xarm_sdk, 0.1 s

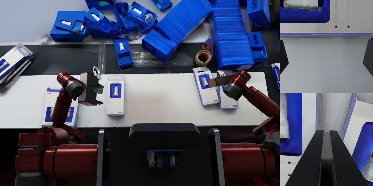R 421 -369 51, 23 10 -97, 19 -98 -5, 0. L 341 269 100, 0 -40 -91, -100 1 0, 78. Camera -16 48 1285, 29 1 -96, -1 -100 -1
right.set_servo_cartesian([420.7, -369.0, 50.9, -176.9, -14.3, 10.3])
right.set_gripper_position(0)
left.set_servo_cartesian([341.0, 269.5, 100.5, -179.8, -23.9, -90.6])
left.set_gripper_position(849)

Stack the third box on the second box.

right.set_servo_cartesian([419.9, -368.9, 48.8, -177.0, -14.1, 10.5])
left.set_servo_cartesian([341.1, 269.4, 100.5, -179.8, -23.9, -90.6])
